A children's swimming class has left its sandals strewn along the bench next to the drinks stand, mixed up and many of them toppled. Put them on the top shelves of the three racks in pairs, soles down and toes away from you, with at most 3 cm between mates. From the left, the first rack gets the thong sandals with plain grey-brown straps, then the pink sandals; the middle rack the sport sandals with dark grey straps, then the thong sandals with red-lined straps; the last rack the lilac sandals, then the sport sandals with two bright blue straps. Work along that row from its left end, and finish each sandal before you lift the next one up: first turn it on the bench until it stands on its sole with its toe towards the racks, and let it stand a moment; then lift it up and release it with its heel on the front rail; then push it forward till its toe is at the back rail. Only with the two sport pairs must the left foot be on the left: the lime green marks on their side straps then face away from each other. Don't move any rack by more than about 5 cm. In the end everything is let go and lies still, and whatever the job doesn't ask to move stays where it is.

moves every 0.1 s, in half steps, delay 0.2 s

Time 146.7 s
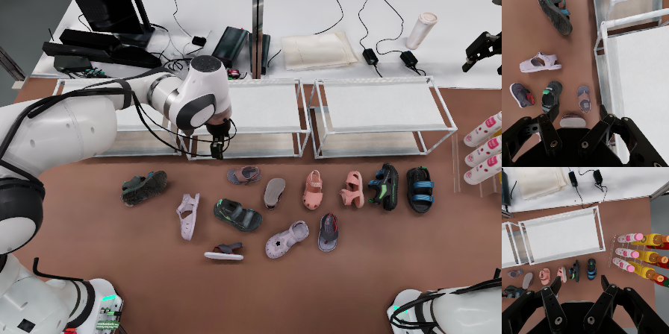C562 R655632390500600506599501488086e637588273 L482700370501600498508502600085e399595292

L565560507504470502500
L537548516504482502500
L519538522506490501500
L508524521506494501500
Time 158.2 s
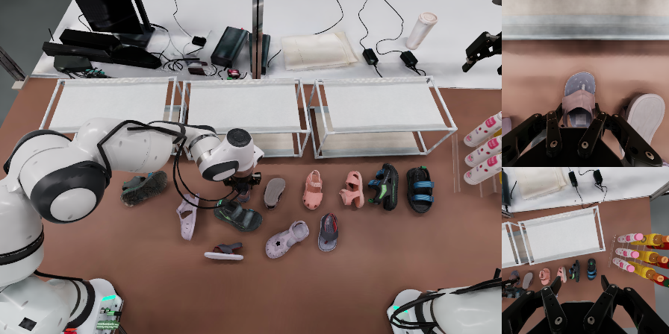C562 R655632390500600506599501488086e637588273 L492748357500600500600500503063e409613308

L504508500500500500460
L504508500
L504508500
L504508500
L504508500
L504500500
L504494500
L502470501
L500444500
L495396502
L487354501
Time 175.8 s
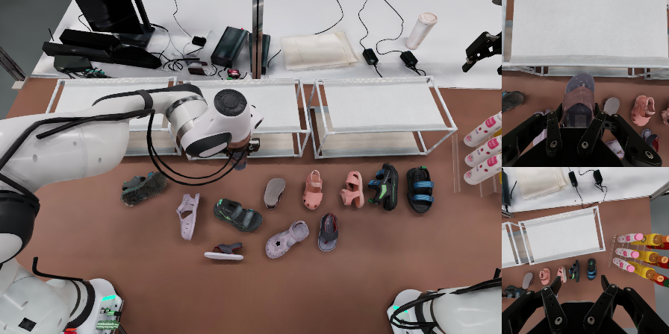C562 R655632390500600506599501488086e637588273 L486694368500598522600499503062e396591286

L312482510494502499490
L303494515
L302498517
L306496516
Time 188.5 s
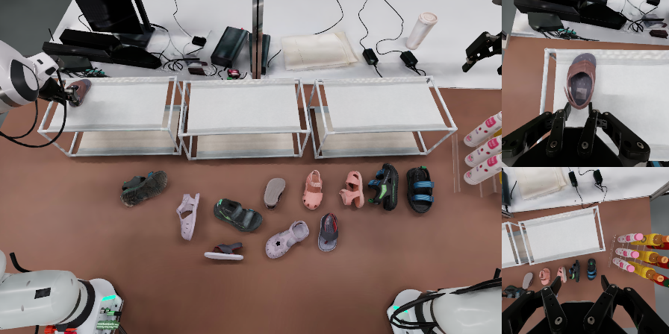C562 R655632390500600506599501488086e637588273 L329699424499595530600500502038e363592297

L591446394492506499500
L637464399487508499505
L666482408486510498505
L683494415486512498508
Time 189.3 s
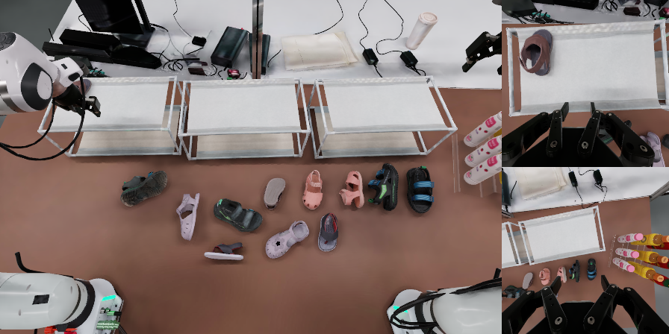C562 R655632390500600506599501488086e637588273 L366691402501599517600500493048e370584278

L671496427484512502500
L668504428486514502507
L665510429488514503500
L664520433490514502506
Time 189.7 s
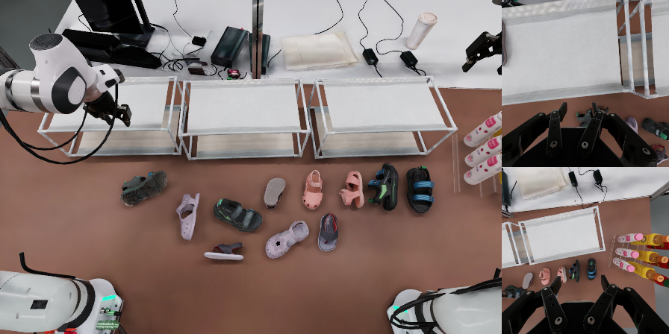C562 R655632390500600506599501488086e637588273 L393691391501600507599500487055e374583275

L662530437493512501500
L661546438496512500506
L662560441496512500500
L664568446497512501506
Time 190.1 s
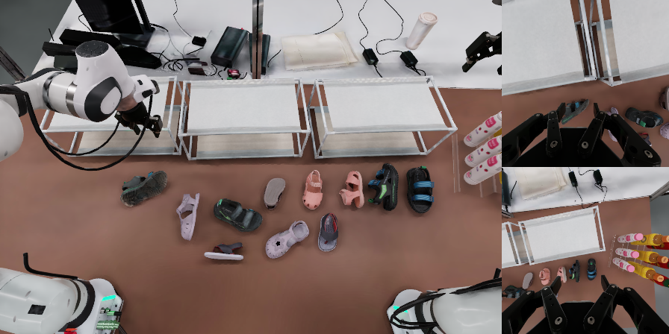C562 R655632390500600506599501488086e637588273 L419693381501600503598500481061e379583275

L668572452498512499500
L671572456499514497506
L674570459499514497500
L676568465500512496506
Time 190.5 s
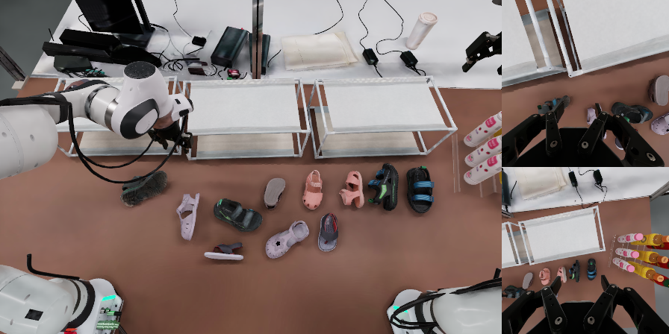C562 R655632390500600506599501488086e637588273 L442703370499600500597501475067e384585279

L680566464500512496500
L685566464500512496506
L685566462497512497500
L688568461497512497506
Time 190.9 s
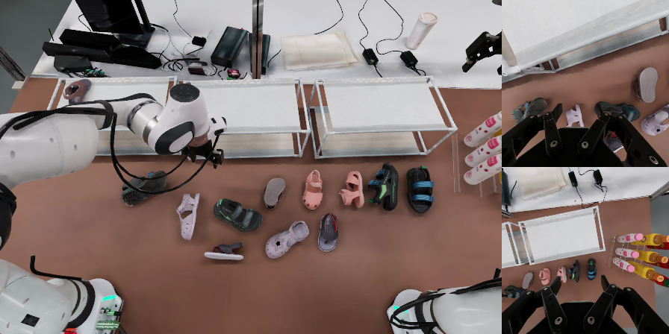C562 R655632390500600506599501488086e637588273 L466712362498600500595502469073e393590286

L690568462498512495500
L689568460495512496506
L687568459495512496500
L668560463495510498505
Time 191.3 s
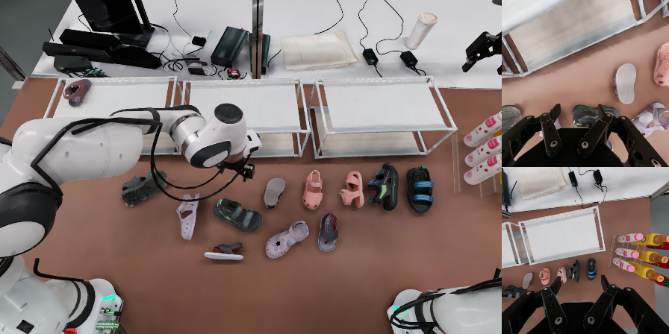C562 R655632390500600506599501488086e637588273 L492721354498600501593502462079e405599293

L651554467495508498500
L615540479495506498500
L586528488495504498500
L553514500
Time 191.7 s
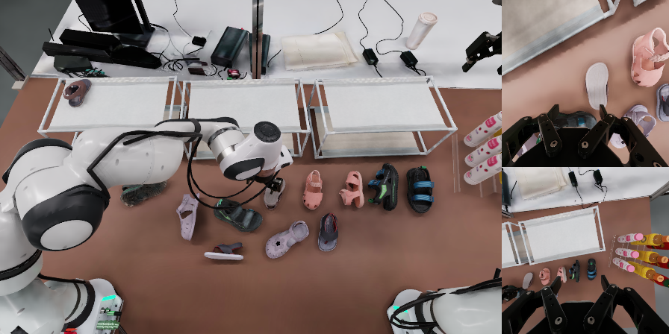C562 R655632390500600506599501488086e637588273 L513729347498600500590502457084e416609298

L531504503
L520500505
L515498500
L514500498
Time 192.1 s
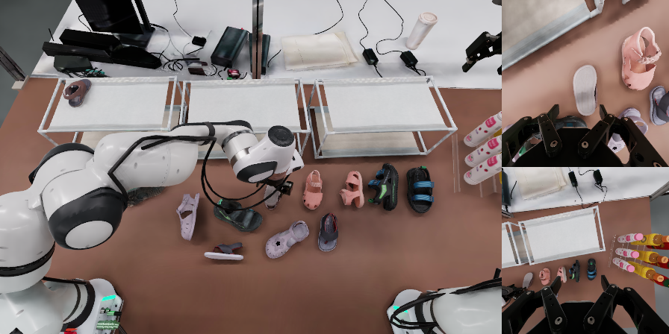C562 R655632390500600506599501488086e637588273 L518731347498600499590502457084e421614299

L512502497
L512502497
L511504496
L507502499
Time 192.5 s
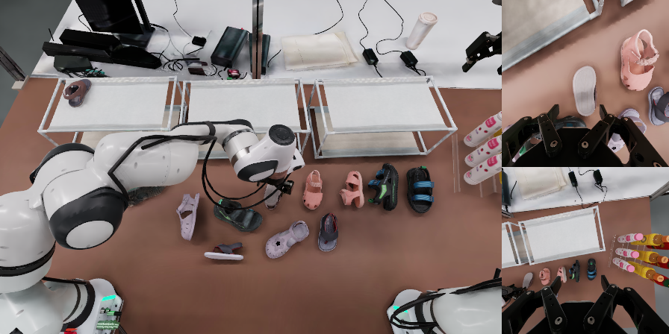C562 R655632390500600506599501488086e637588273 L519731347498600499590501456084e421615299

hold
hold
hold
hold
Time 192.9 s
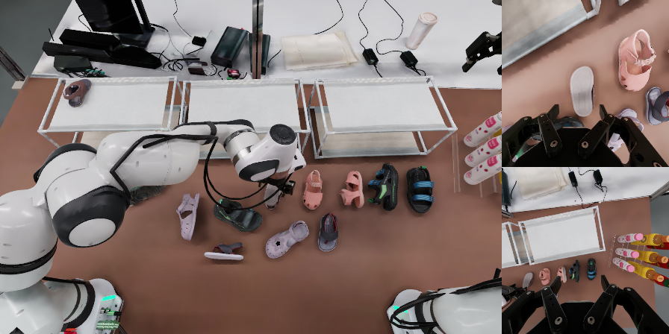C562 R655632390500600506599501488086e637588273 L520731347499600498590500457084e421616300

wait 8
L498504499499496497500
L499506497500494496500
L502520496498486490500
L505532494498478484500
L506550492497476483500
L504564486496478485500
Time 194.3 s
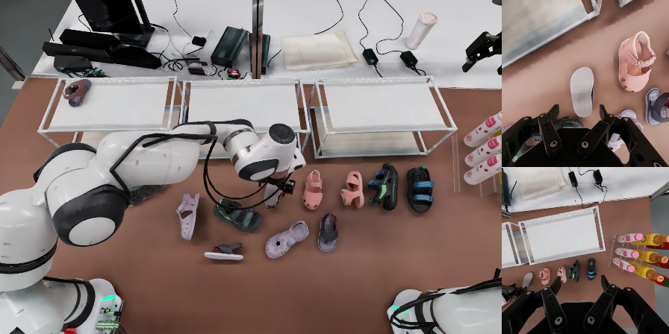C562 R655632390500600506599501488086e637588273 L520732347501600498591498459084e421616301

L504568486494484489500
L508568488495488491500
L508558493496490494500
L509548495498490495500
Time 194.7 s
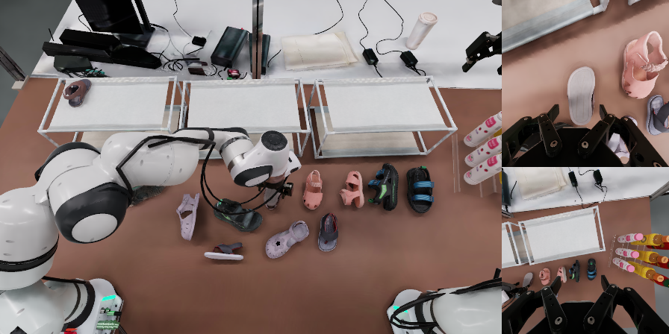C562 R655632390500600506599501488086e637588273 L520741346505600498593494465084e421618302

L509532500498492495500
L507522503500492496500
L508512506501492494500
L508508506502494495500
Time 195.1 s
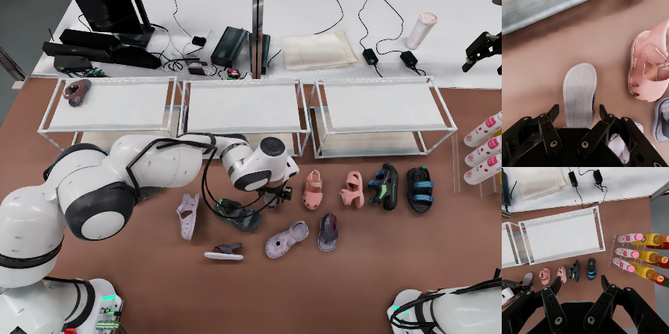C562 R655632390500600506599501488086e637588273 L520746345505600496594493466084e422621304

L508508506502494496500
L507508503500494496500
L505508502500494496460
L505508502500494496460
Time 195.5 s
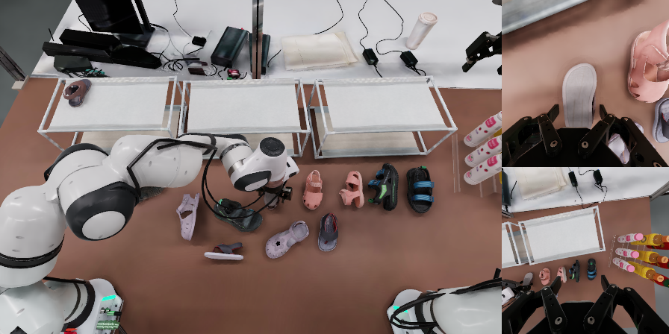C562 R655632390500600506599501488086e637588273 L521746345506600496594493466084e422621304

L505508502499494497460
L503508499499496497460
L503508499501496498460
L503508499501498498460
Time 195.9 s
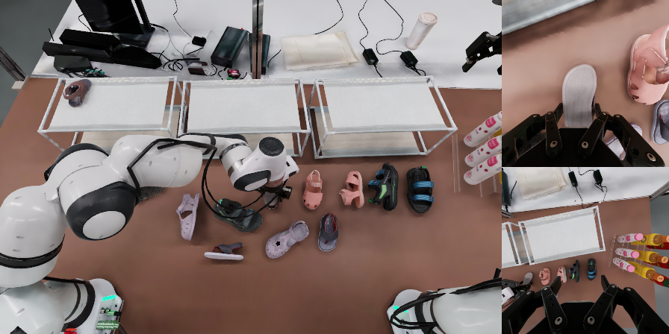C562 R655632390500600506599501488086e637588273 L521746346507600496594492467067e422621304

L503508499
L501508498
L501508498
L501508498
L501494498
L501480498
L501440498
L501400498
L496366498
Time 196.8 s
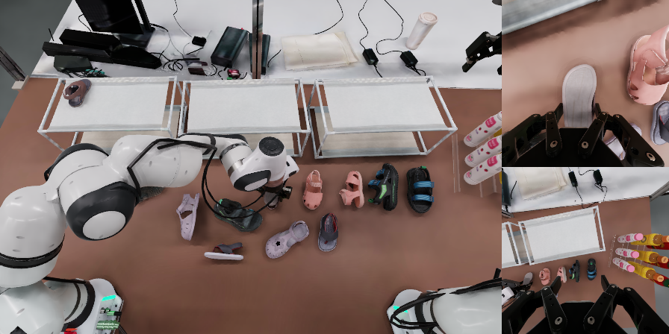C562 R655632390500600506599501488086e637588273 L521746346508600497594492468067e421620303

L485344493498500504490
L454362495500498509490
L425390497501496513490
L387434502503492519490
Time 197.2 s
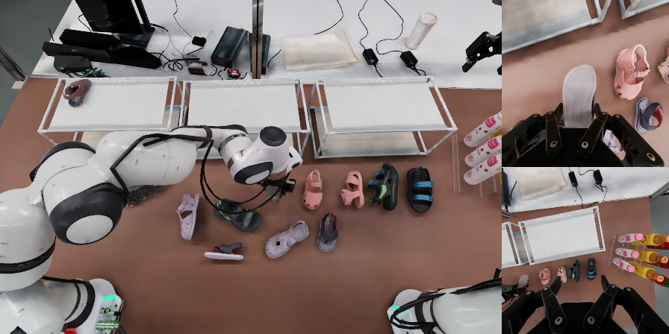C562 R655632390500600506599501488086e637588273 L522728347508600499595492469067e418613300

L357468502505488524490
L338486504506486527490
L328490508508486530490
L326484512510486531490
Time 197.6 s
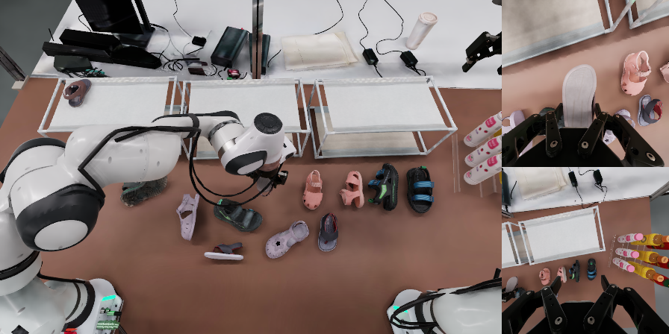C562 R655632390500600506599501488086e637588273 L508721350500600500597500474067e412605296

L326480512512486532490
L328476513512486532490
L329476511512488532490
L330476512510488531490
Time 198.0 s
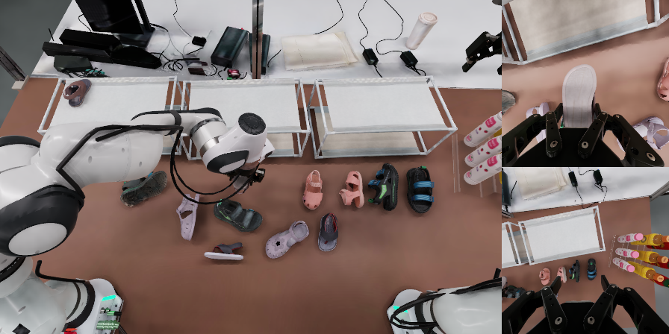C562 R655632390500600506599501488086e637588273 L486721353485599503597515482067e407599293

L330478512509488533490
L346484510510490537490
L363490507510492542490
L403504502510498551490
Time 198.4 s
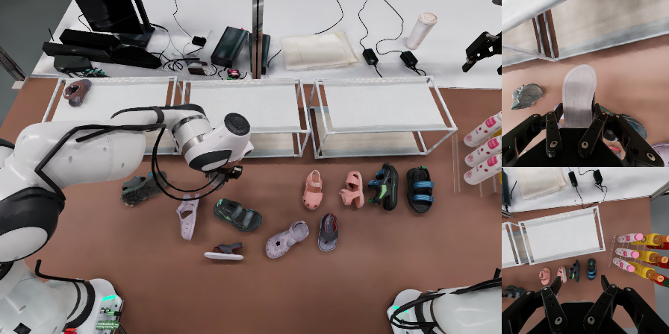C562 R655632390500600506599501488086e637588273 L464721356470595505595530489067e403595290

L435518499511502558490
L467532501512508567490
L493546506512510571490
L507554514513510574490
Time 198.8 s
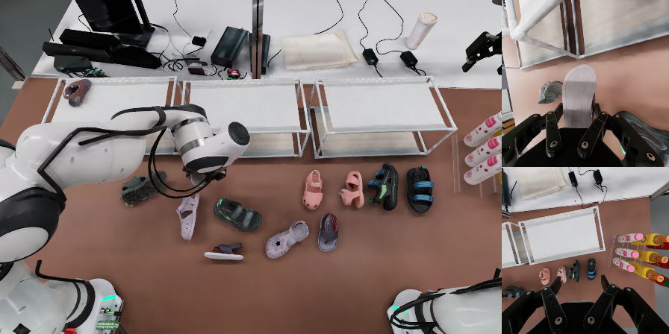C562 R655632390500600506599501488086e637588273 L449722355447584509584554491067e407599291

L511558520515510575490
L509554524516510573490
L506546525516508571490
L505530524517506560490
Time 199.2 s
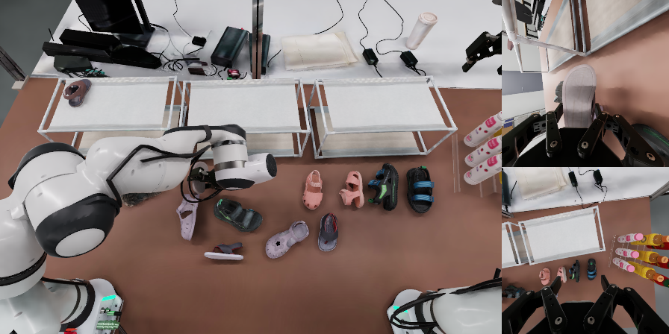C562 R655632390500600506599501488086e637588273 L449731354421559517558581490067e422614295

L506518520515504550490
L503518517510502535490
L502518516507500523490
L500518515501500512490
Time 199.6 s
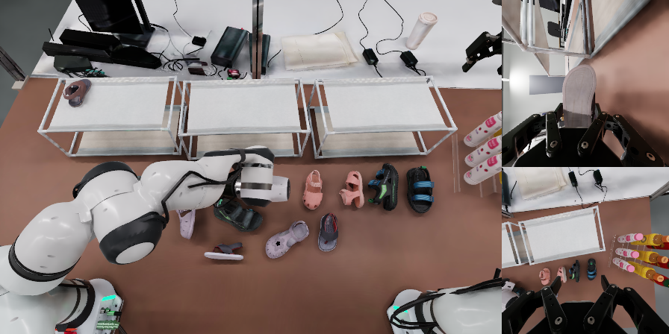C562 R655632390500600506599501488086e637588273 L449733355408533524533594496067e435631295

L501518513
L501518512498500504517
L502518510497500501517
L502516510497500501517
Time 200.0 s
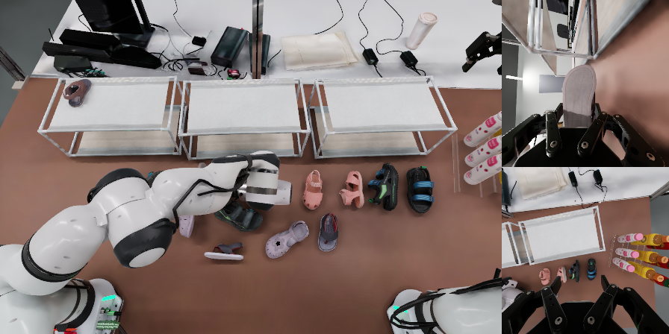C562 R655632390500600506599501488086e637588273 L449733356407528524528596497067e438637295

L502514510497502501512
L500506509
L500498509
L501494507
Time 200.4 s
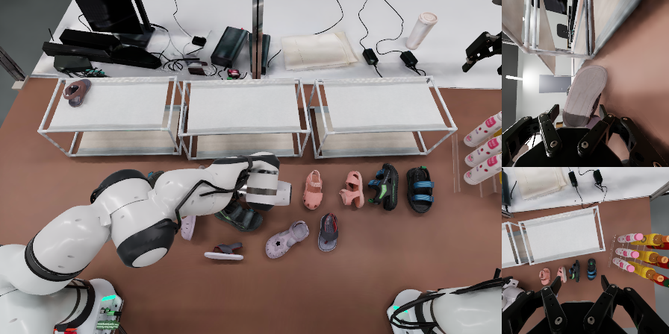C562 R655632390500600506599501488086e637588273 L449736356407528523528596497083e438639295

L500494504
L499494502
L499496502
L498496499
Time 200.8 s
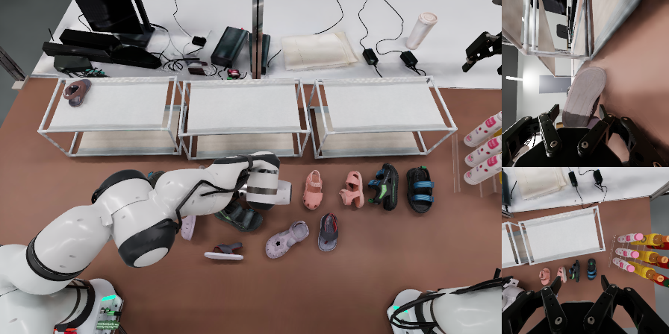C562 R655632390500600506599501488086e637588273 L449736357407528524528596496083e438640295

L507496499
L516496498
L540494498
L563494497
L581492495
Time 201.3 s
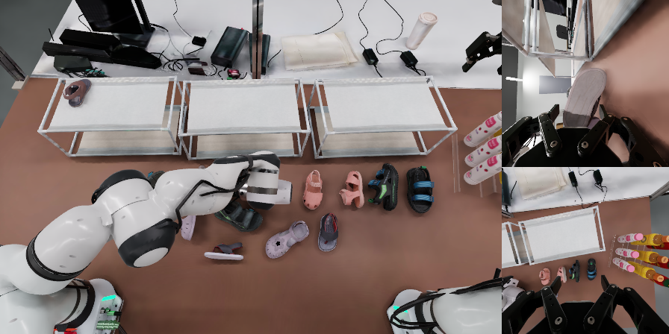C562 R655632390500600506599501488086e637588273 L451735358407529524529596496083e439641295

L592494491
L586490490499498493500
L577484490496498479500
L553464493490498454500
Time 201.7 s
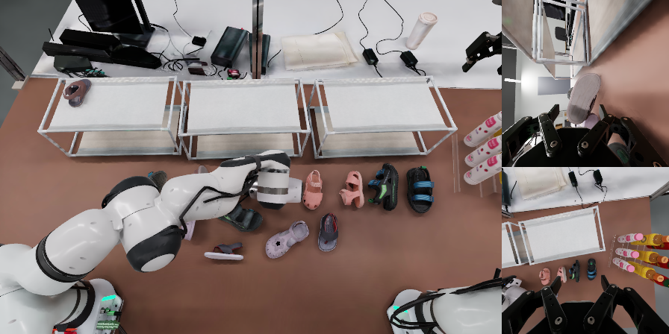C562 R655632390500600506599501488086e637588273 L462734358408531525530595495083e441645294

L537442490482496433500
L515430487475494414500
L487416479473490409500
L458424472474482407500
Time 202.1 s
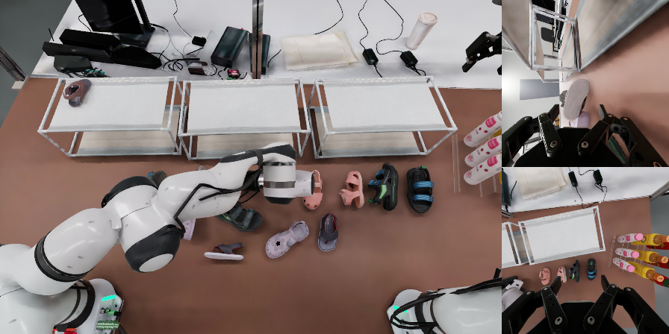C562 R655632390500600506599501488086e637588273 L474732362420555525554583489083e435637295

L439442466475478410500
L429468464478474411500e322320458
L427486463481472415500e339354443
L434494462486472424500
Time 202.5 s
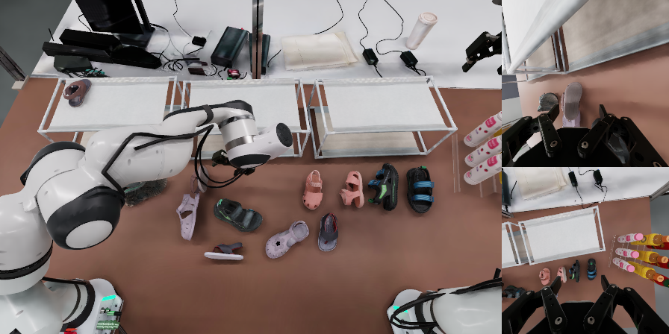C562 R655632390500600506599501488086e637588273 L473721365456589510588545486083e414609298

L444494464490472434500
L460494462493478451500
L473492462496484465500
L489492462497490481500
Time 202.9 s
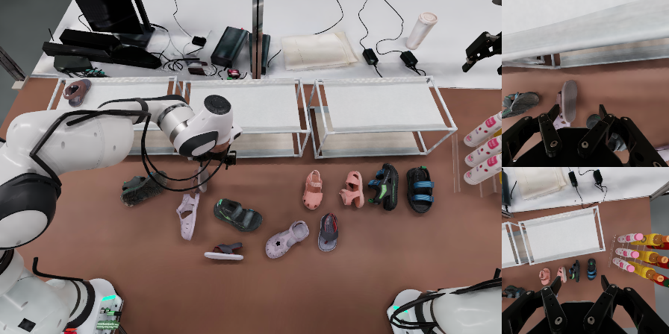C562 R655632390500600506599501488086e637588273 L465721366491600501600509496083e398595293

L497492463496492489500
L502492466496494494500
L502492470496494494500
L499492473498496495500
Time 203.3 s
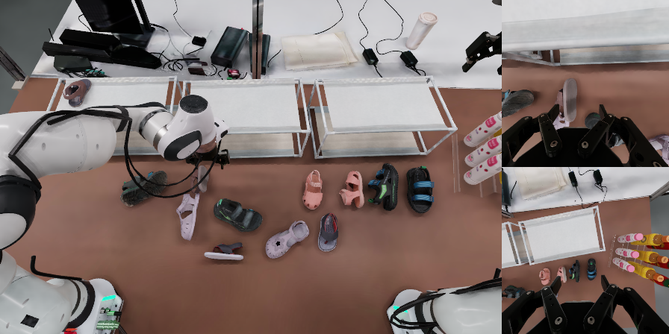C562 R655632390500600506599501488086e637588273 L463721365498600501600502499083e394592290

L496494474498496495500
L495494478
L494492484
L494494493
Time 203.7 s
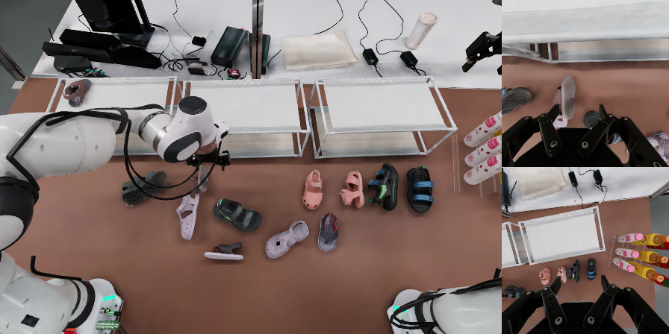C562 R655632390500600506599501488086e637588273 L464720362500600500600500500083e393591289

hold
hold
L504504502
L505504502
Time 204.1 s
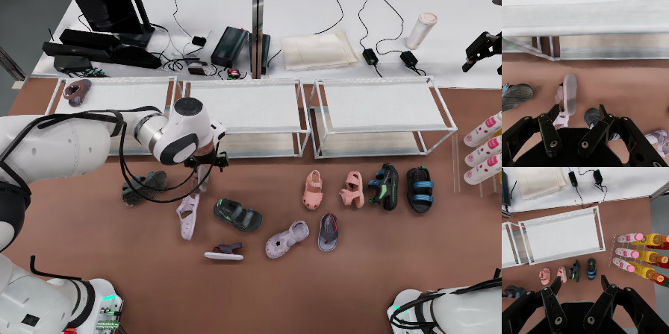C562 R655632390500600506599501488086e637588273 L463719361500600500600500501083e392590288

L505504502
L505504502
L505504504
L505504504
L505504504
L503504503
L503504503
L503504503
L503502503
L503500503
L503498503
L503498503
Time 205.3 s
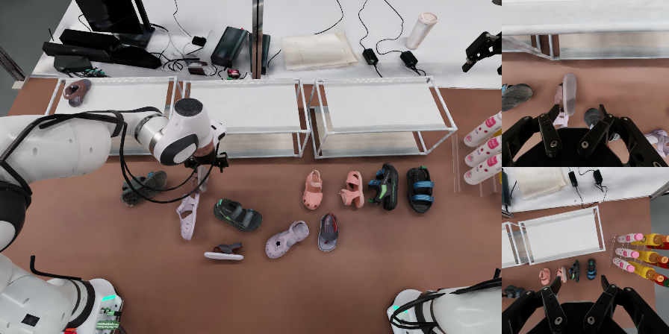C562 R655632390500600506599501488086e637588273 L463720361500600500600500501083e392590288

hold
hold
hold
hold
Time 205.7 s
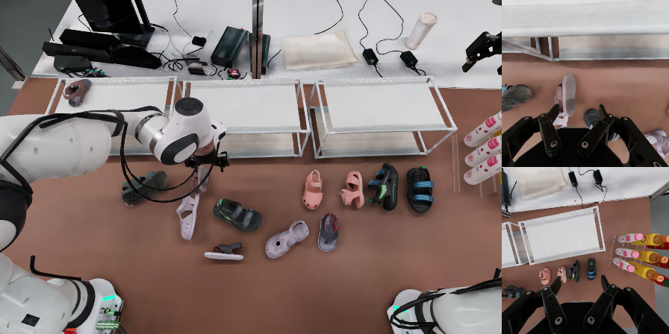C562 R655632390500600506599501488086e637588273 L463720362501600500600499501083e392590288

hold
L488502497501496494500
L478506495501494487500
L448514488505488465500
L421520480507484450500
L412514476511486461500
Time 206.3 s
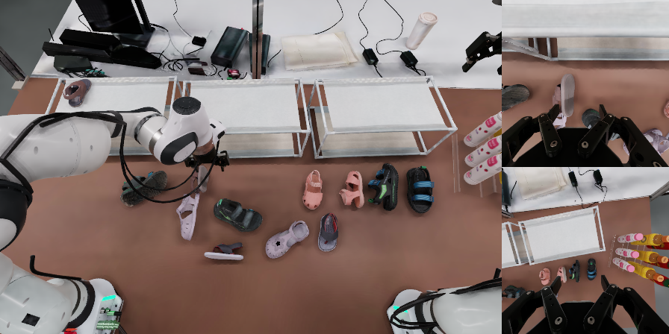C562 R655632390500600506599501488086e637588273 L464721362509600499600491503083e391590288

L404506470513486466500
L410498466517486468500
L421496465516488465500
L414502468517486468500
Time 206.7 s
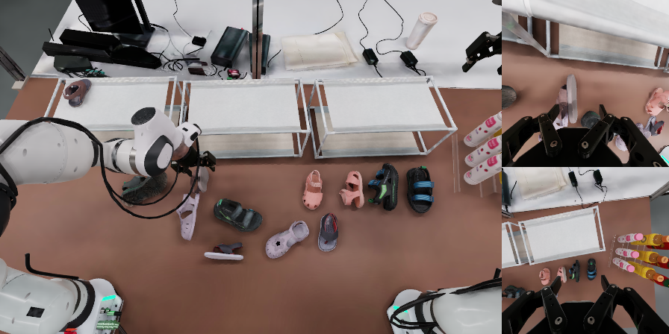C562 R655632390500600506599501488086e637588273 L455725362534594502593466510083e386588285

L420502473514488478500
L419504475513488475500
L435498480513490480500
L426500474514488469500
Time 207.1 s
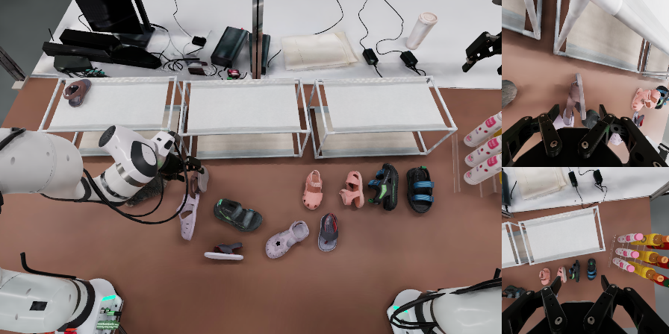C562 R655632390500600506599501488086e637588273 L446727360550586511585449513083e383586282

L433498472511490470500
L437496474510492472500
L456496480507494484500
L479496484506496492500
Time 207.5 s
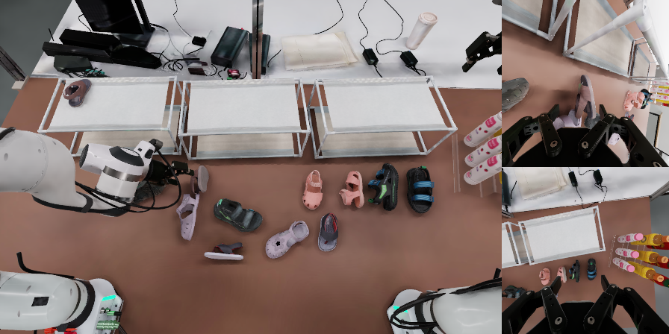C562 R655632390500600506599501488086e637588273 L439729358562576519575435514083e381586282

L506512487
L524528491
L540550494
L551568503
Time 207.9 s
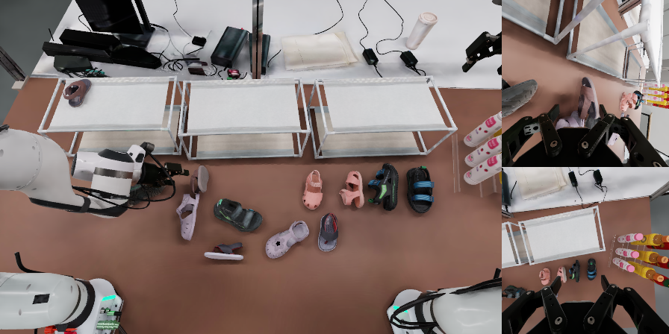C562 R655632390500600506599501488086e637588273 L438730359565572522572431513083e380586285

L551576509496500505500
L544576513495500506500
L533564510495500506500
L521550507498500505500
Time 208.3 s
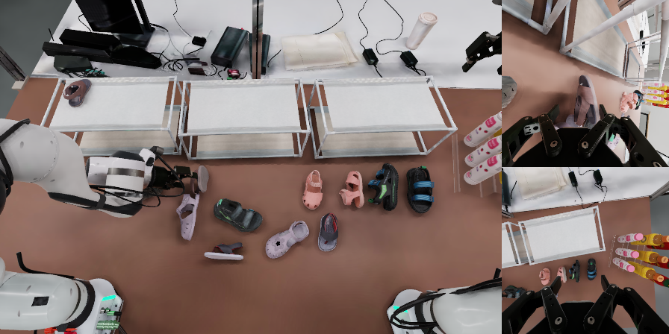C562 R655632390500600506599501488086e637588273 L446737359567571522571430512083e381590292

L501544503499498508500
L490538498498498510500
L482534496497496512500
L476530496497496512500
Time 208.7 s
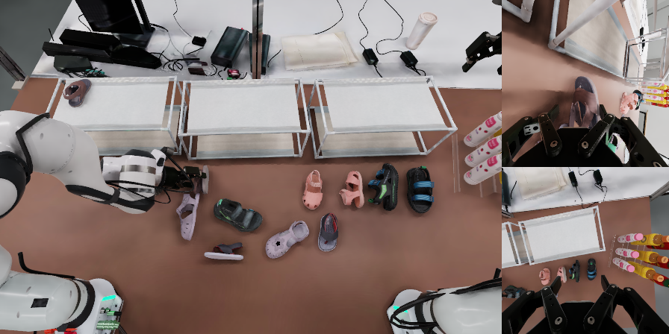C562 R655632390500600506599501488086e637588273 L452740361569570521569429511083e383594299

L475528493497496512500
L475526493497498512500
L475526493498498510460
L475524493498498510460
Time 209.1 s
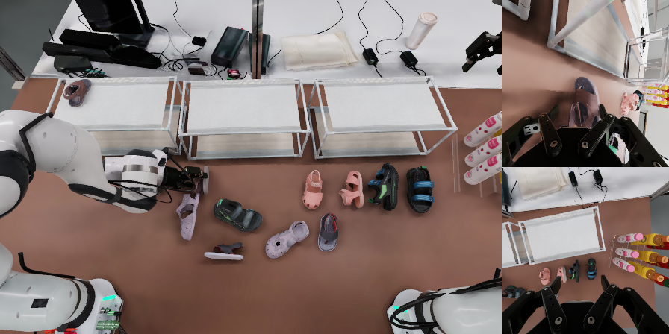C562 R655632390500600506599501488086e637588273 L452741361568570521570429512083e383595300

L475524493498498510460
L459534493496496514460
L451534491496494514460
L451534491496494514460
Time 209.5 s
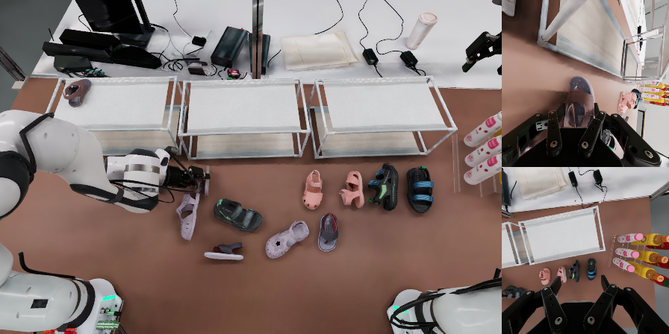C562 R655632390500600506599501488086e637588273 L456739361570569521568428510061e384595299

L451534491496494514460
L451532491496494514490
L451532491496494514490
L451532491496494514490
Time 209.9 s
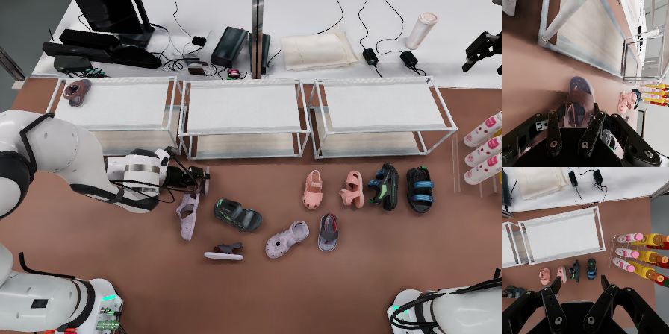C562 R655632390500600506599501488086e637588273 L456739361570569521568428510061e384594299

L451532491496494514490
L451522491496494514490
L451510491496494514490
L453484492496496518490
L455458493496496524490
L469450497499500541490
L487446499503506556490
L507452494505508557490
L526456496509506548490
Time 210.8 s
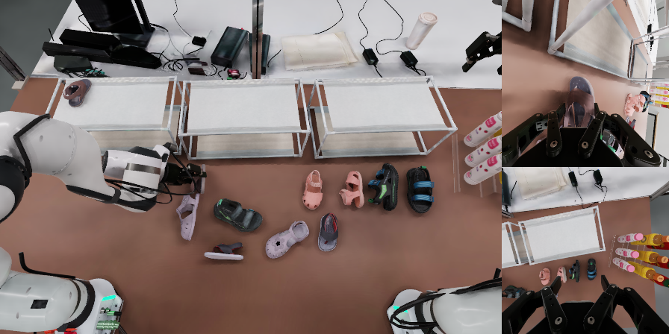C562 R655632390500600506599501488086e637588273 L450737363557580519580441510061e386593295

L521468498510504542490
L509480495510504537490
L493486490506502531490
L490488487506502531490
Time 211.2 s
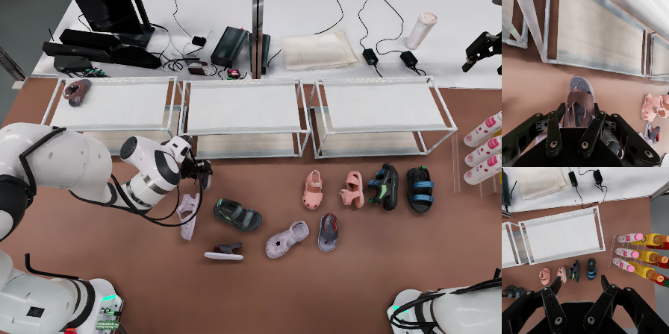C562 R655632390500600506599501488086e637588273 L457733365538590520592461504061e392591291

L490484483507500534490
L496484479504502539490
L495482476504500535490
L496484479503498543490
